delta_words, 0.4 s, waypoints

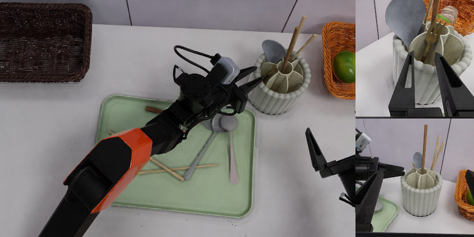R 286 690 230, -33 -7 94, 94 -1 33, 96. L 173 797 382, 85 12 51, 52 -14 -84, 24. Camera 925, 0 94 33, 100 0 0

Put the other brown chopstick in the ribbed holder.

R right 0 tipaway 0 open 1 L left 85 up 12 near 53 tipnear 12 ccw 3 tipleft 22 close 1
